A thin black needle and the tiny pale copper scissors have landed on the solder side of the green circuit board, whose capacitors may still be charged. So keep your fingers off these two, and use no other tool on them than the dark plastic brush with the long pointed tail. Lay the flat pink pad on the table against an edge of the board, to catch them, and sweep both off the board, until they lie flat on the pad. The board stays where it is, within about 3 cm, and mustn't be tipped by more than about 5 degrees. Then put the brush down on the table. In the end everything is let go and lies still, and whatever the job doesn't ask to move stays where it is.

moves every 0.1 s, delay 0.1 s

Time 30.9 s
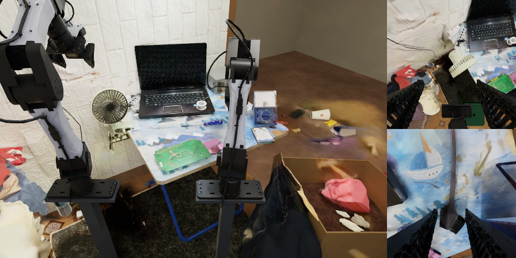C535 R550642493502600508599499487053 L406574454501588547600500499094

R500499509504499500500
R500499509504499500500
R501499508504499500500
R501499508504499500500
R501499508504499500500
R500499508504499500500
R501499507503499500500
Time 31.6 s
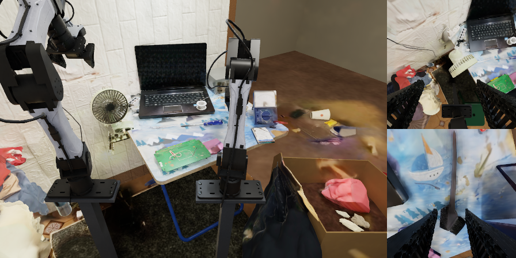C535 R550642493502600509599500487053 L406574454501588547600500499094

R501499506
R500499505
R500499505
R500499505
R501499505
R502501507
R503504508
R504505509503501500500
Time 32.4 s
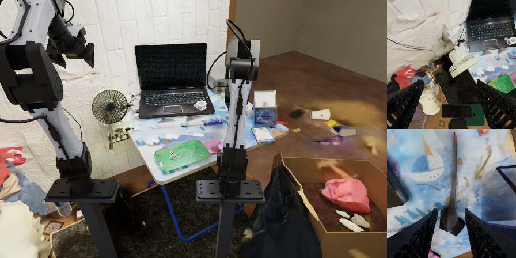C535 R550643493501600509599500488053 L406574454501588547600500499094

R505504511503501500500
R505503513504501500500
R505504513504501500500
R504503514505501499500
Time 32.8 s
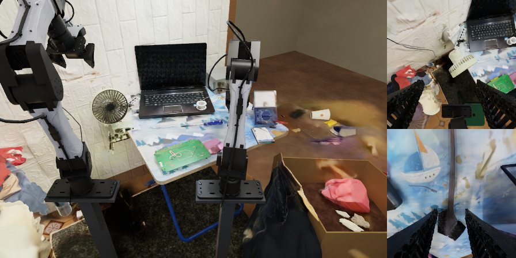C535 R551646493501600508599500487053 L406574454501588547600500499094

R503502514505500499500
R502501512505500499500
R502504510504500500500
R502505509504500500500
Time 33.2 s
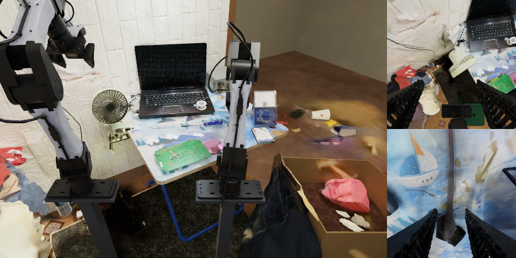C535 R551648495501600509599500487053 L406574454501588547600500499094

R501507507
R501509505
R501510505
R501509505
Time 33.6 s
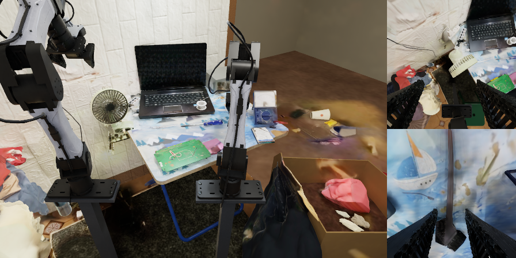C535 R551650495501599510599500487053 L406574454501588547600500499094

R501509506
R501512505
R500500500500500500500
hold
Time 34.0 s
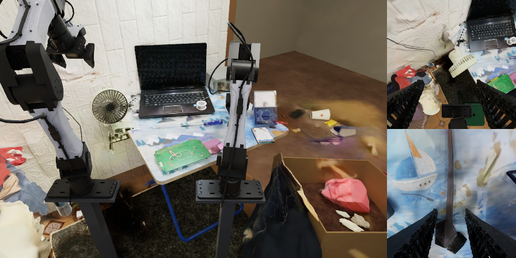C535 R551650496501599511599501487053 L406574454501588547600500499094

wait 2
R500501501
R500502501
R500502501501500500460
R500502501500500500460
R500502500500500500466
R500502500500500500486
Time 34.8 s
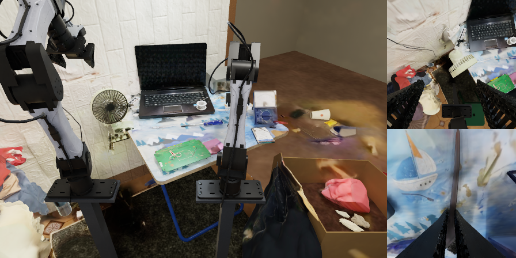C535 R551650496501599511599501487013 L406574454501588547600500499094

R501502501500500500489
R501502500500500500489
R500502500500500500489
R501502501
R501502500
R501502500
R501502500
R501502500
R501502500
R500502500
R500502500
R500496500
R499490500
R495476498500499501490
R490462496501498502490
R477452487502494505490
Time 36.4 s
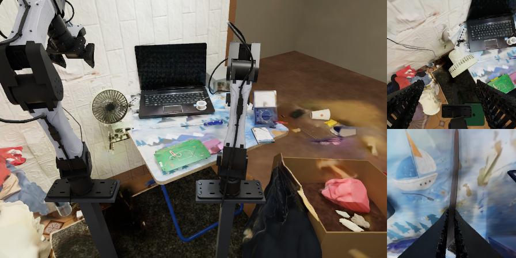C535 R551650495500600510599501487012 L406574454501588547600500499094

R464442481504489508490
R458440477506487510490
R453446473505486511490
R452457471503485512490
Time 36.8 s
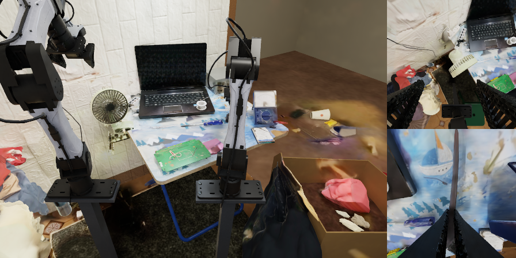C535 R545640490493599511599508493012 L406574454501588547600500499094

R464470477502489509490
R464473476502489510490
R462471475503488511490
R458468472504486511490
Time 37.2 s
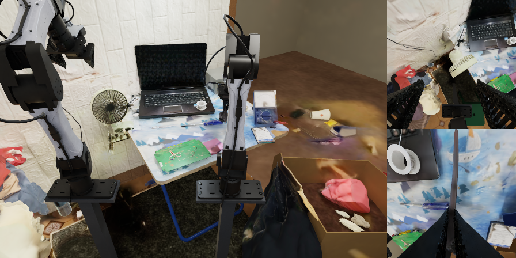C535 R536635484483598510598517503012 L406574454501588547600500499094

R454468471505485513490
R453471469505484514490
R457476471504485513490
R456479471504485514490
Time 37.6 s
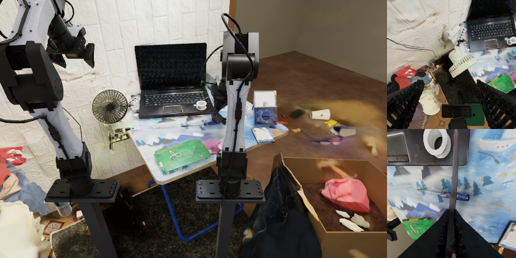C535 R525632476471595508595528515012 L406574454501588547600500499094

R455480470505484514490
R458480472505485514490
R458478473507485515490
R457477474508485516490
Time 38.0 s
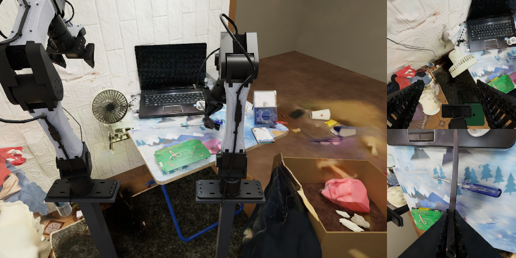C535 R515631466459591502588539527012 L406574454501588547600500499094

R460479476508486514490
R459478477509485515490
R458479477510484516490
R462480478509486515490
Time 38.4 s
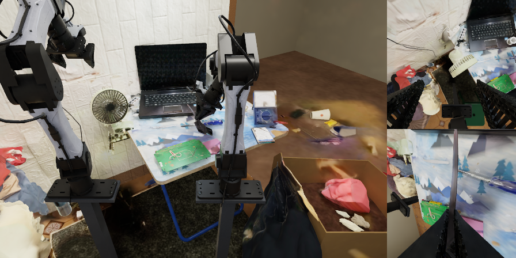C535 R505630457449586497579548537012 L406574454501588547600500499094

R460479476509485516490
R459478475509485517490
R462479477509486516490
R462479474509485517490
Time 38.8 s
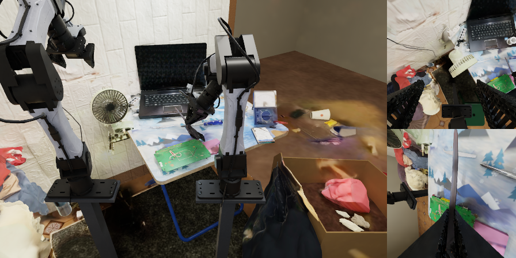C535 R495629449440580491567556548012 L406574454501588547600500499094

R461479473509485518490
R465479475508486517490
R466480477508487517490
R470481480508488517490
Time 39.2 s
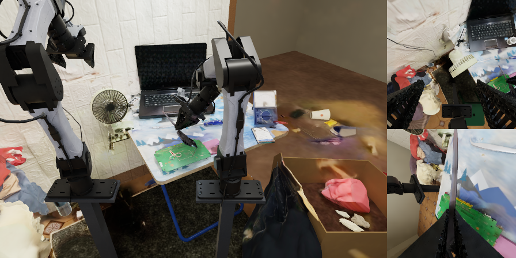C535 R486629440433572484554563557012 L406574454501588547600500499094

R472483480507488516490
R476482485507490514490
R481486489507491513490
R484489491507492512490
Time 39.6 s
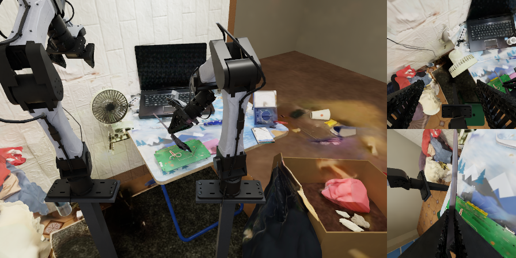C535 R480629435428566478542566562012 L406574454501588547600500499094

R486492491506493512490
R487493491506493511490
R488493493505494510490
R490495495504494509490
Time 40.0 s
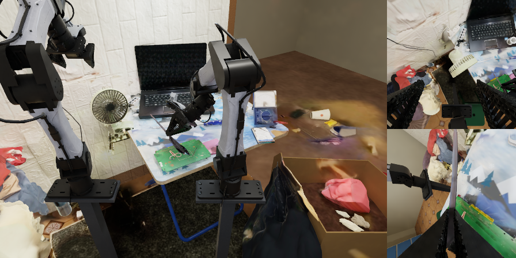C535 R479630432425562477535567566012 L406574454501588547600500499094

R491497496504494508490
R492499496503495507490
R493497496502496507490
R493494497502497506490
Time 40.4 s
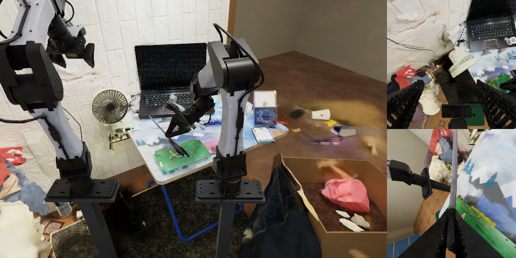C535 R478631432424561475531567568012 L406574454501588547600500499094

R493492498502497506490
R493491498502498505490
R493491498501498505490
R493491498501498505490
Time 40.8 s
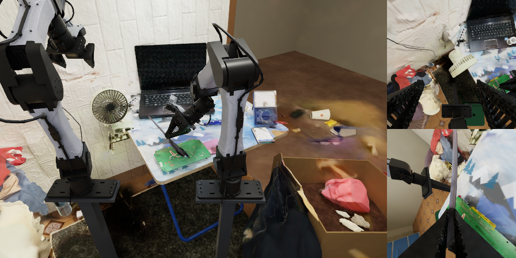C535 R478632432424560475530566569012 L406574454501588547600500499094

R493491498501498505490
R493491498501498505490
R493491498501498505490
R493491498501499505490
R494492498501499504490
R495492498501499504490
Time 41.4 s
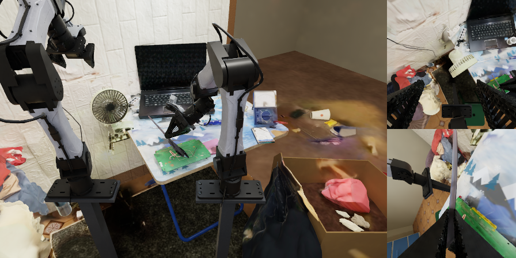C535 R478631432423559475529567569012 L406574454501588547600500499094

R495493498501499503490
R495493498501499503490
R495493498501499503490
R495493498501499503490
R495493498501499503490
R496494498501499503490
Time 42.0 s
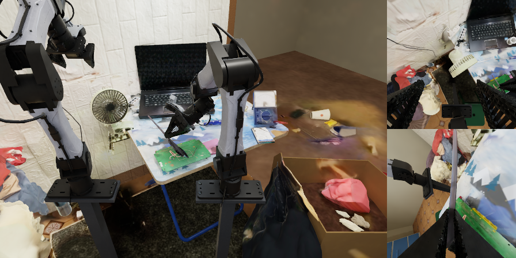C535 R477631432423558474528567569012 L406574454501588547600500499094

R497494499
R498495500
R499496500
R499496500
